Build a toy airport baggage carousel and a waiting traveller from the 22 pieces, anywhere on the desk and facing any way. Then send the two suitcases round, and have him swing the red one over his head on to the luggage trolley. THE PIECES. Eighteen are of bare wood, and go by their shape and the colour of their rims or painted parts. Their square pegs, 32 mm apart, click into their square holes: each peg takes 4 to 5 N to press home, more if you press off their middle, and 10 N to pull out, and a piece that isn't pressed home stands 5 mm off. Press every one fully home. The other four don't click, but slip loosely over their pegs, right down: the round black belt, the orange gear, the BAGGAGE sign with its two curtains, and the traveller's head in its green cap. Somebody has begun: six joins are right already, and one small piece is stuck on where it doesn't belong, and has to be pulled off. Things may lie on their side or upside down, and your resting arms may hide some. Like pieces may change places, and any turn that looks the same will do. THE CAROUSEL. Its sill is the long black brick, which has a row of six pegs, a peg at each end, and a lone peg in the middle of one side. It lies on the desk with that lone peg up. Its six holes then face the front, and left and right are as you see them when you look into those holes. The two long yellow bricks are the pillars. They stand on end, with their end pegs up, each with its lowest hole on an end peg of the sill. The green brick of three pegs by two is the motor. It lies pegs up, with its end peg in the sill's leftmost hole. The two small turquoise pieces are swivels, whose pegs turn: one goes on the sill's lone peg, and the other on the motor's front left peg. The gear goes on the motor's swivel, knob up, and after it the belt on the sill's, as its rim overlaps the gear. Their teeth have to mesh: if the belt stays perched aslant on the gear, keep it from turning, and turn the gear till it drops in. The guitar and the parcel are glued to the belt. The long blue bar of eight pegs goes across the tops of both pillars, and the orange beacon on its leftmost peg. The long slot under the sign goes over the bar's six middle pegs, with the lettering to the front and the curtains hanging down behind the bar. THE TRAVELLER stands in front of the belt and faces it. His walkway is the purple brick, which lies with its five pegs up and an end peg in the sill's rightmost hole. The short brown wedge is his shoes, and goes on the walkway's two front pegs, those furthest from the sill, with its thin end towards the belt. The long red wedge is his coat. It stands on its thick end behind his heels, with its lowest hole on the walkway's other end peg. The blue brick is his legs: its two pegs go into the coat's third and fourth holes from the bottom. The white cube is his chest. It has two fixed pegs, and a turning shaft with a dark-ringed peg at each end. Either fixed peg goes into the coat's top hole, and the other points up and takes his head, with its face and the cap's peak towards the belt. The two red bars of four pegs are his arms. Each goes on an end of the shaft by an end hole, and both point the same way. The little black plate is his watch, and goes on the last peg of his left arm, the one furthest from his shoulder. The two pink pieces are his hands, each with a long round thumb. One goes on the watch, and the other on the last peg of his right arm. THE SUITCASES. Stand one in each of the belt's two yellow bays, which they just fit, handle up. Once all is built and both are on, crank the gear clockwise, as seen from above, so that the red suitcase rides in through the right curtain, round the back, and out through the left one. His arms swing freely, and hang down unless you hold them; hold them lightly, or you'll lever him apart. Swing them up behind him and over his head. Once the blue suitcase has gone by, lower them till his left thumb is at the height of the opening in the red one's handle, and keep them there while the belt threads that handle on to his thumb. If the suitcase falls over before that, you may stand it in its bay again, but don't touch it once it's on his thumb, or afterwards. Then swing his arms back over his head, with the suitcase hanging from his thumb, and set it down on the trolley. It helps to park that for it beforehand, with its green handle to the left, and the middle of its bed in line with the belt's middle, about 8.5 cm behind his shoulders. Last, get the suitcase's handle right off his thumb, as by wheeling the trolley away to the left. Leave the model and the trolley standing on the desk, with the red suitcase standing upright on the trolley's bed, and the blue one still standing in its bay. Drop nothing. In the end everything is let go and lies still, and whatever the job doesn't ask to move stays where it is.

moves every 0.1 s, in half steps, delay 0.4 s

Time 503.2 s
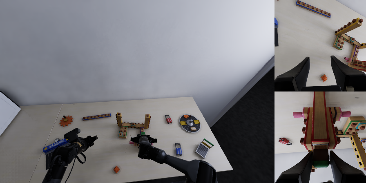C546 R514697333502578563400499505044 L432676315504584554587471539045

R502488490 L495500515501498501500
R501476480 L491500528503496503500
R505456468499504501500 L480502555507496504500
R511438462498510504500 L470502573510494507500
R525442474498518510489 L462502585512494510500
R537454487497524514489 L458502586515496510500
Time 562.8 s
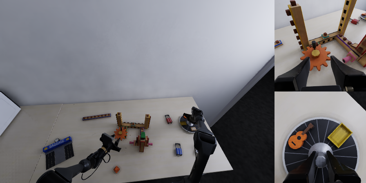C546 R625729381522594525578498438020 L468711337543546578588497453044

R441398487509484495490 L495514491
R441400484509484495490 L499506496
R461424490507490496490
R459426492507488496490
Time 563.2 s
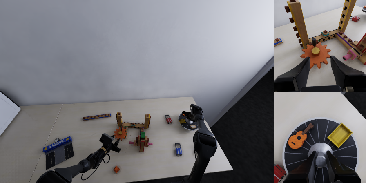C546 R618717381522593528582498443020 L467713335542549576588498453044

R449424490509484495490
R438414487509482495490
R453426494510486496490
R451428497511484495490
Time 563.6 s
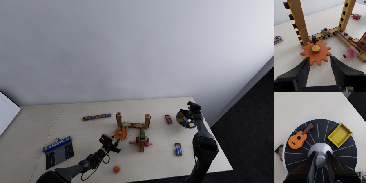C546 R610708379521593531586498448020 L466713335542550576588498453044

R445428497511480495490
R432422495511478495490
R449434499510482496490
R445434500511482495490
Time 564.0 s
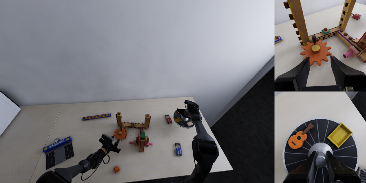C546 R602701377520592533589497455020 L466713335542550576588498453044

R439430502513480496490
R429422501514476495490
R446430504514480495490
R443430504516480496490
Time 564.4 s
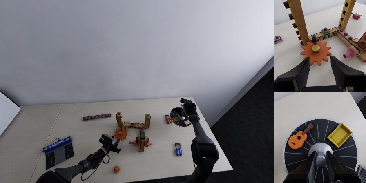C546 R593695376518592536593496465020 L466713335542550576588498453044

R438428504516480496490
R428424502516476496490
R445432503516480496490
R443432501516480496490
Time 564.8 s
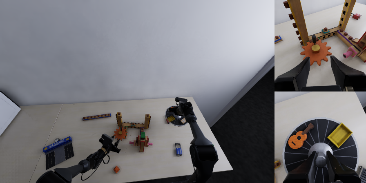C546 R582690376515591540597495475020 L466713335542550576588498453044

R438430501516478496490
R426424501519474496490
R445432500517480498490
R443432498517480498490
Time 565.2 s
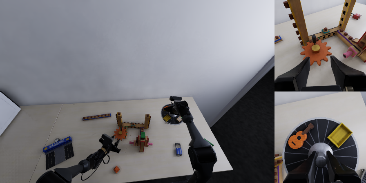C546 R572685376511589544599495486020 L466713335542550576588498453044

R438432495517478498490
R425428494517476498490
R444434496518480499490
R442436494518480499490
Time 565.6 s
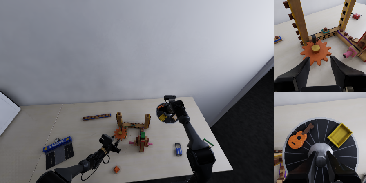C546 R562680376507588547600494497020 L466713335542550576588498453044

R437436491518478499490
R424432489518474499490
R442438491517480500490
R441440490517480500490
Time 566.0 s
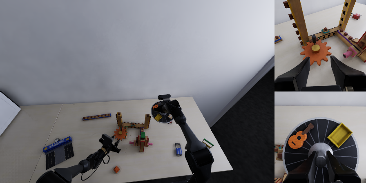C546 R551676374502587550599492508020 L466713335542550576588498453044

R437440485516478499490
R424438484517474500490
R442444488514480500490
R441452487514480500490
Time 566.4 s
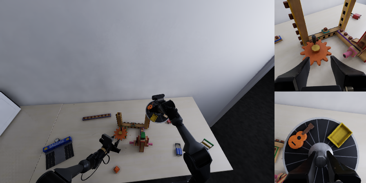C546 R541673373497585553598491520020 L466713335542551576588498453044

R433460484513478499490
R420462479513474499490
R440464485513480502490
R440468488513480502490
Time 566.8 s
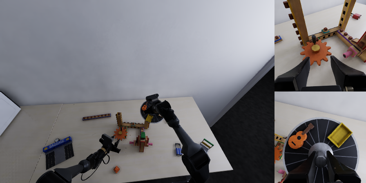C546 R530668370492583555595489531020 L466713335542551576588498453044

R434474488511480500490
R418476486511476500490
R435474490513480502490
R439484491510482502490
